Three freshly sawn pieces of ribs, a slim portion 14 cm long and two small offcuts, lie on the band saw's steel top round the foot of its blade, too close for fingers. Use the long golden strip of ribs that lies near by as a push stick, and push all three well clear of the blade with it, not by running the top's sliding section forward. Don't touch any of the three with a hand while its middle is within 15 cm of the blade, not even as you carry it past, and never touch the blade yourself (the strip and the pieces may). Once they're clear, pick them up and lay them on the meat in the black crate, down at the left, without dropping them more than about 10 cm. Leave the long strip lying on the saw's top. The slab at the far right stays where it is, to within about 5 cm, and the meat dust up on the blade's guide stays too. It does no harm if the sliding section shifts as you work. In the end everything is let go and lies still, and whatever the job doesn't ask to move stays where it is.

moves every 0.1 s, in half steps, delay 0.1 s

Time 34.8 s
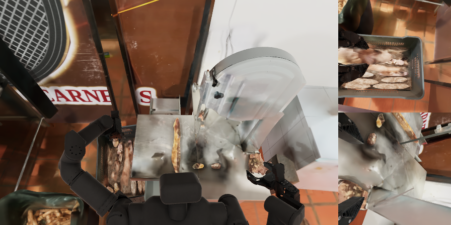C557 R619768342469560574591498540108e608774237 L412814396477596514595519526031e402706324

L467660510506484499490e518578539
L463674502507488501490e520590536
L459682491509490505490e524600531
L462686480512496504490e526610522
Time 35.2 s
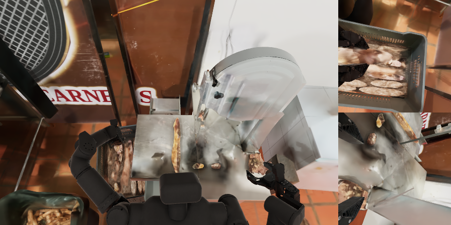C557 R619768342469560574591498540108e608774237 L406843399475595519592517535031e406721329

L469686468512502504490e527618511
L474678455512508504490e528622499
L490670444514514501490e528620487
L502654433513518500490e527614475
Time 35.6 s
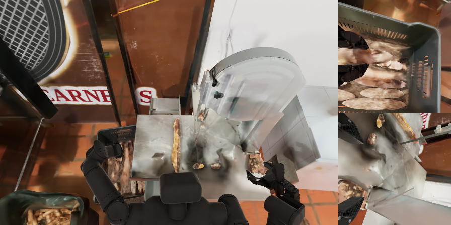C557 R619768342469560574591498540108e608774237 L402877395476591532594513533031e412743330

L516640421511522499490e527608465
L527620420511524496490e525598458
L537600417508524493490e522586456
L539582421506522492490e519572456
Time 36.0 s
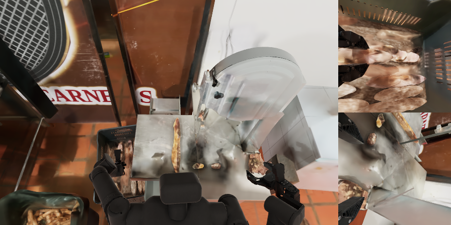C557 R619768342469560574591498540108e608774237 L409903379487588545598507516031e417764323

L537562433506518492490e518558461
L530544445504514495490e513542470
L518526464502510497490e508524481
L507510488e505510491
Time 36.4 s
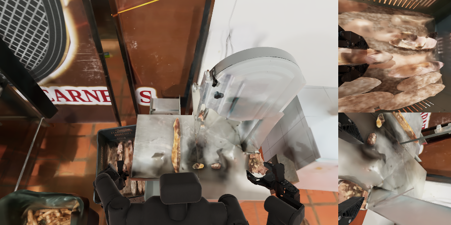C557 R619768342469560574591498540108e608774237 L415911370494587548600503508031e419772318

hold
hold
hold
hold
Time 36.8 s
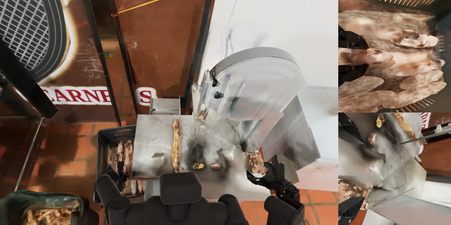C557 R619768342469560574591498540108e608774237 L414911370494587548600503507031e420772317

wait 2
L500500500500500500537
L500500500500500500537
L500500500500500500533
L501500498500500500515
L501500498500500500505
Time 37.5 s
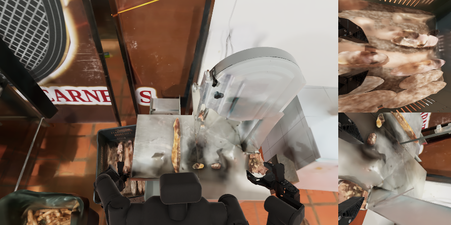C557 R619768342469560574591498540108e608774237 L414911371494587549600503507067e420772317

hold
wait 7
L493498502499498502500e499496502
L479490507498494503500e494488508
L463478515494488505500e483474515
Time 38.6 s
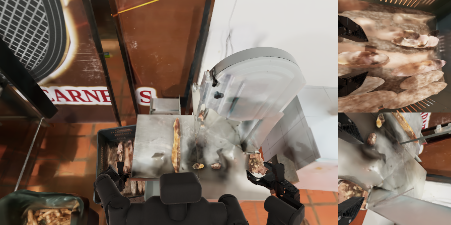C557 R619768342469560574591498540108e608774237 L413910370492588547600504509068e418770318

L448464521491482508500e476460522
L441450527489478507500e470446525
L440438524488474506500e465434526
L443422521485472506500e459422524
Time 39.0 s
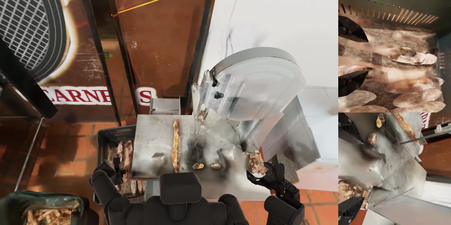C557 R619768342469560574591498540108e608774237 L401902372480591537597512523068e413761322

L456408517480472502500e455412518
L473392515480474500500e453404512
L493378509481476495500e452398500
L516366502479482491500e452398490
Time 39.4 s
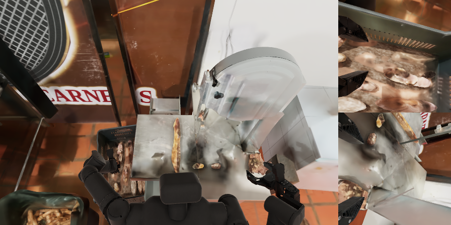C557 R619768342469560574591498540108e608774237 L394879370474596513590519539068e403741323

L536354500479488488500e453400476
L556342500481496485500e453404463
L568332494484506482500e454410452
L574324489489516481500e457418441
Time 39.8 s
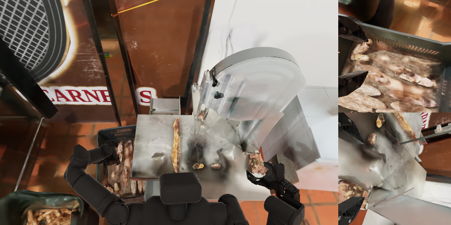C557 R619768342469560574591498540108e608774237 L403852367481598498591518538068e394725317

L574320487494524482500e459432432
L569322483498532486500e464448429
L560326481506540489500e468460427
L552336479511544493500e473474428
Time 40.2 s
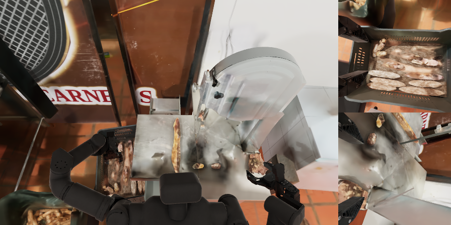C557 R619768342469560574591498540108e608774237 L417813360490599498599510512068e386714302

L539348480515546497500e476488433
L528364484520546500500e481498440
L520378488523546506500e483506446
L515394491527544508500e487510455
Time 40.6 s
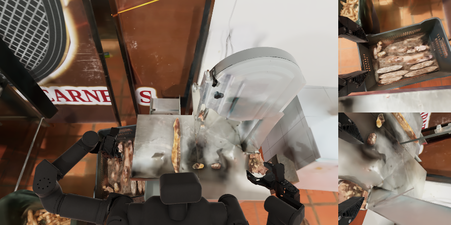C557 R619768342469560574591498540108e608774237 L421790355489599511598513484068e383712291

L511408493527538508500e491514460
L506424495525532510500e492516468
L504440498521526509500e494514478
L506456499515518507500e497510485
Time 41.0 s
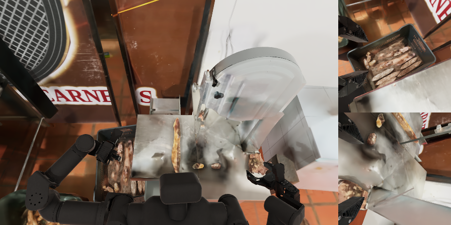C557 R619768342469560574591498540108e608774237 L422774354487594530590524464068e381715284

L504474501510510503500e499506492
L503490500504506501500e498504496
hold
hold
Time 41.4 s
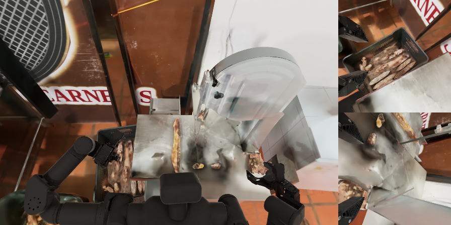C557 R619768342469560574591498540108e608774237 L422771354487593535588527461068e380716283

hold
hold
L500500503e500496503
L500500510499500504500e503482512
L503502522500500510500e509464527
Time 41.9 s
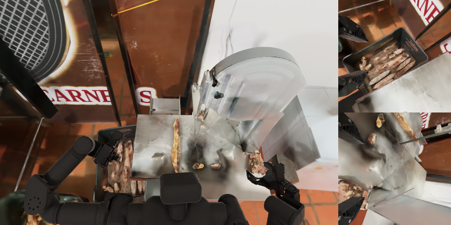C557 R619768342469560574591498540108e608774237 L422771356485592535587529461068e382712286

L512508537501504516500e516452545
L529512551502510517500e525446562
L558522563502518514500e536448584
L593534570503526510500e548456601
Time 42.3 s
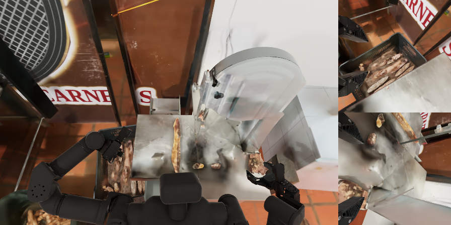C557 R619768342469560574591498540108e608774237 L428773365479590538581538456068e387705297

L634548569502536501500e561474616
L680562559501544493500e575496625
L723574537498550483500e587520629
L757580502494554475500e597544623
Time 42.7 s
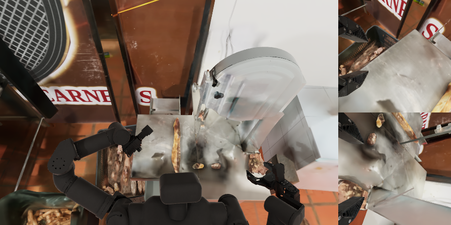C557 R619768342469560574591498540108e608774237 L462784378495589544566537435068e400703319

L776572464491556465500e599566610
L782556431488554457500e600580590
L766532406484548455500e596586572
L735508394483542456500e588584553
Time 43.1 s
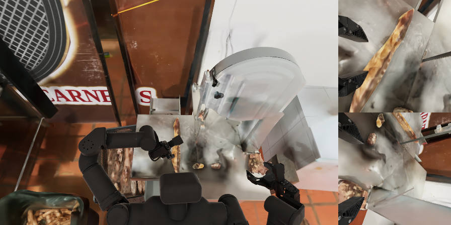C557 R619768342469560574591498540108e608774237 L524795365539587531541513410068e421717339

L692490396485534461500e573572534
L641482417488524470500e555556520
L582484447492514481500e533536510
L533492480496506492500e510516503
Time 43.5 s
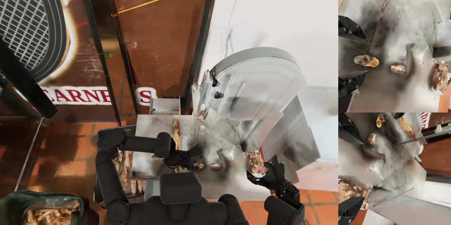C557 R619768342469560574591498540108e608774237 L548792351557580518529501404068e431726344

L508498496
hold
hold
hold
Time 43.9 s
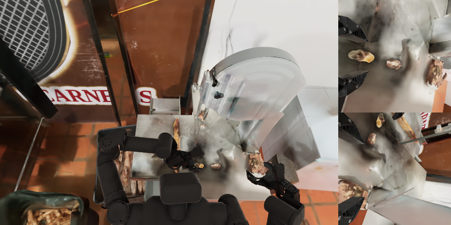C557 R619768342469560574591498540108e608774237 L549792351558580517528500404068e432728345

L504516501e502504501
L510550503498506499500e506508502
L510578500498512499500e509512502
L503570500499510502500e507510501
L497536498e504504501
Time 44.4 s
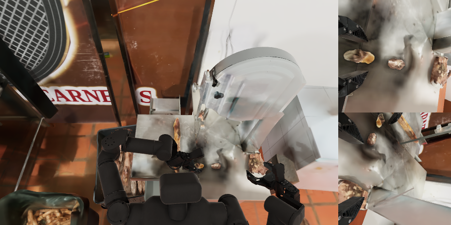C557 R619768342469560574591498540108e608774237 L550803351559579513522500402068e433729345

L500508500
hold
hold
hold
L500498500500500500460
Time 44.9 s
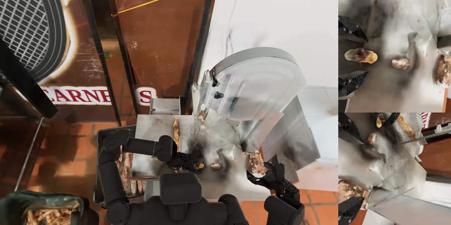C557 R619768342469560574591498540108e608774237 L550804351559579513522500402068e434729345

L500500500500500500460
L500500500500500500460
L500500500500500500460
L500500500500500500470
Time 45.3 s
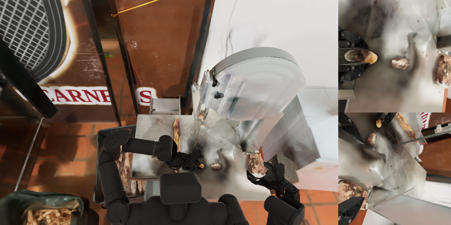C557 R619768342469560574591498540108e608774237 L550804351559579513522500402029e434729345

L500500500500500500472
L500500500500500500472
L500500500500500500472
L494492495500498500490
L487486490500496500490
L484480488502494501490
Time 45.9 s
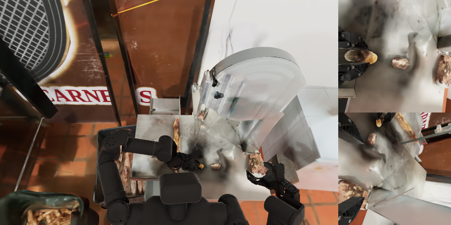C557 R619768342469560574591498540108e608774237 L549803350559580513523499403029e433729345

L486480489502494501490
L486480489500494500490
L485480491500494500490
L486478492500494500490
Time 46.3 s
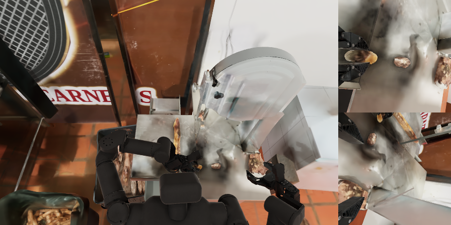C557 R619768342469560574591498540108e608774237 L545799347557580516528500404028e430727344

L487478490500494500490
L486478489500492500490
L486478489502494501490
L485478491502494501490
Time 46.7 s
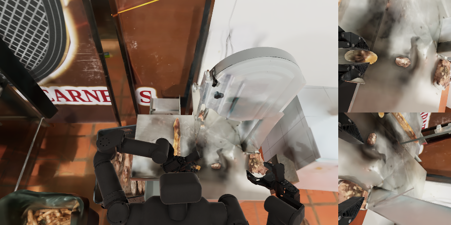C557 R619768342469560574591498540108e608774237 L543796345556581519532500405028e428726343

L486478492500494500490
L487480490500494500490
L486480492500494500490
L486480489500494500490
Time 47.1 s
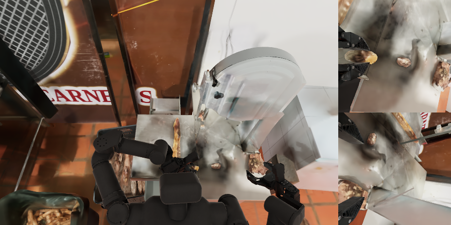C557 R619768342469560574591498540108e608774237 L539792342554581521537499407028e425723342

L485478491502492501490
L486478489500494500490
L486478489500494500490
L491486495
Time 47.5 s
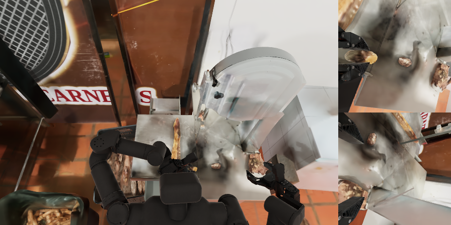C557 R619768342469560574591498540108e608774237 L537788340553582523541500409028e424722341

L498494499
hold
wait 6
L492498517498492499490e491504495
L469496562491474498490e469512484
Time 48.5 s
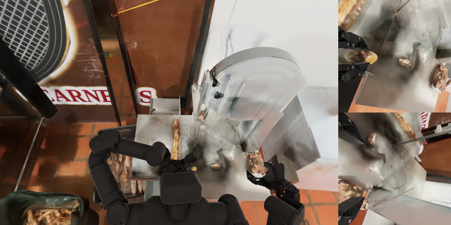C557 R619768342469560574591498540108e608774237 L536788341552582524543500410028e420722340

L432496620482448496490e442520467
L384498668475426493490e420526450
L331504685468410493490e406528432
L275510682463398492490e402526414
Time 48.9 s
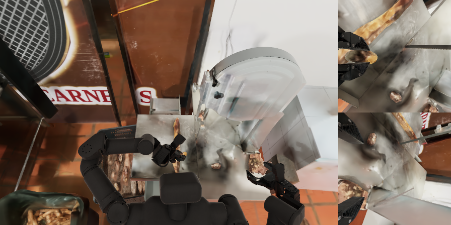C557 R619768342469560574591498540108e608774237 L514787371541585533579484441028e408726330

L237514655464396487490e407520402
L213516618465400486490e416514394
L213512573468408485490e430506397
L242508535475420486490e446498407
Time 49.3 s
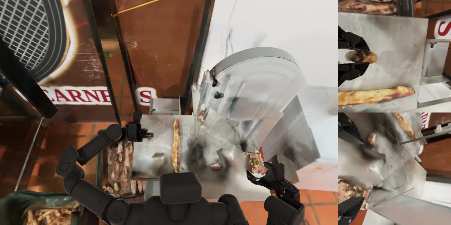C557 R619768342469560574591498540108e608774237 L458789396525591534594469513028e391728312

L297504509483440489490e462494425
L376502497491464495490e480496454
L452500496497486498490e492500481
L494502498
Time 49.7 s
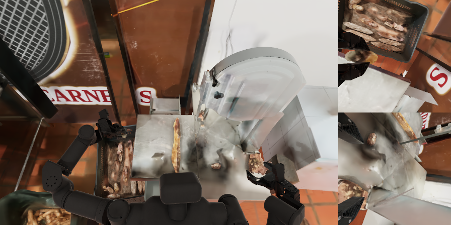C557 R619768342469560574591498540108e608774237 L430789398520592534585467542028e385728301

hold
hold
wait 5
L499514504498498499490e504504505
L492554517496490499490e508516516
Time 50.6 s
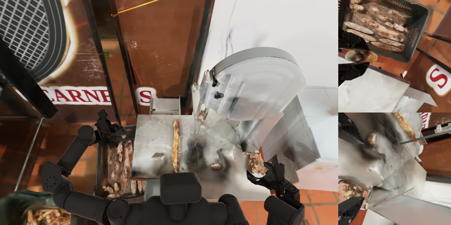C557 R619768342469560574591498540108e608774237 L430790398521592533584466542028e386729302

L478612531490478500490e517532531
L465672531486470502490e528550542
L450722519484466508490e537568547
L434760497483466515490e547584544
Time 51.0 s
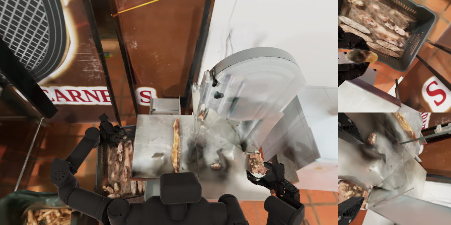C557 R619768342469560574591498540108e608774237 L423820406513594531574470560028e391738308

L422782467486470522490e556600536
L413782432489476530490e564608522
L410764404493484535490e568610507
L416730389498496539490e572608493
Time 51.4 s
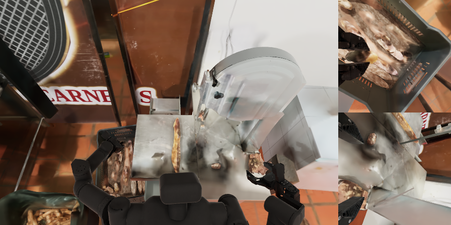C557 R619768342469560574591498540108e608774237 L404879395486595528567488573027e404760313

L432690386500506538490e572600480
L451648393501514534490e568588472
L469608410502518527490e557570469
L482572432502516520490e542550472
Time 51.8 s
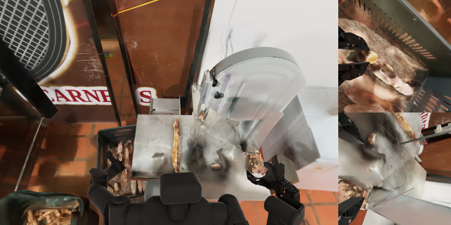C557 R619768342469560574591498540108e608774237 L396905379470590532574500567027e415774310

L489540459501510511490e528530481
L495516484e511512493
L494502498
hold
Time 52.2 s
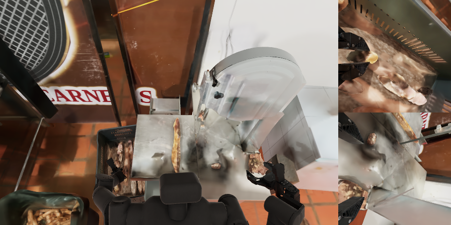C557 R619768342469560574591498540108e608774237 L395911373468588534577504564027e419780307

L499498504
L499498504
L500498503
hold
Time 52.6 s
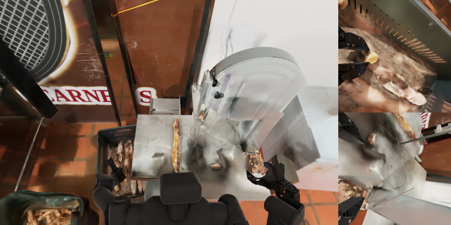C557 R619768342469560574591498540108e608774237 L395910374467588534577503564027e420780307

hold
hold
hold
L498500499500500500540
L498500499500500500540
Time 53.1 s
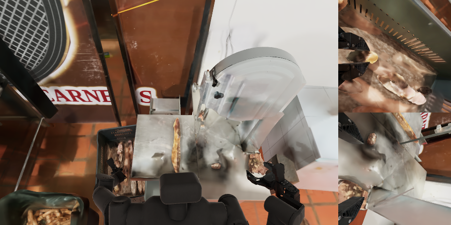C557 R619768342469560574591498540108e608774237 L395910374467588534577503564031e419780307

L500500500500500500536
L500500500500500500518
L501500498500500500506
hold
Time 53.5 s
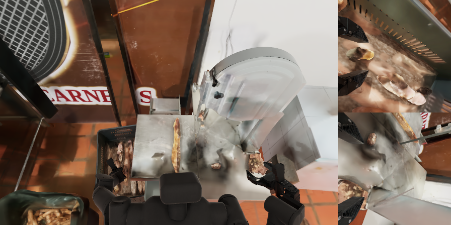C557 R619768342469560574591498540108e608774237 L395910374467588535577503564067e419780307

hold
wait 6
L501496506500498497500e498496503
L505480519498496493500e484484511
L513454545497492485500e467464520
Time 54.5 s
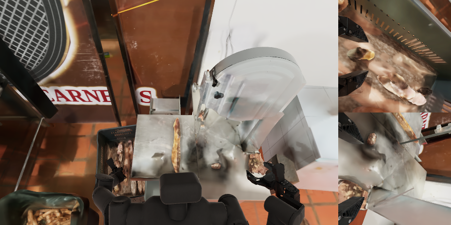C557 R619768342469560574591498540108e608774237 L395909374469589533576503565067e417777308

L525420575498490476500e452446526
L541384598499490472500e440428524
L555344614503496467500e433414521
L572302622507506465500e429402513
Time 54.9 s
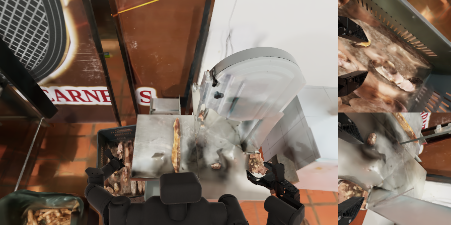C557 R619768342469560574591498540108e608774237 L403889389485595528572491569067e406765311

L574262616510514467500e427394499
L581232598515524471500e433394486
L574216571518532476500e437396471
L565218538522536484500e445404460
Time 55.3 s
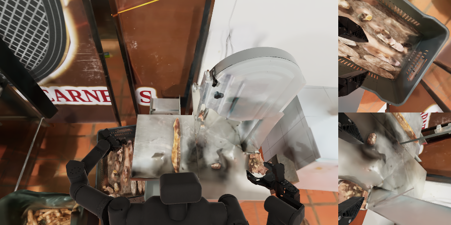C557 R619768342469560574591498540108e608774237 L418839405509594534578472556067e393745308

L552236508525538494500e454416452
L544272483522538502500e465430450
L531316471519532505500e474446455
L521364470518524506500e481462462
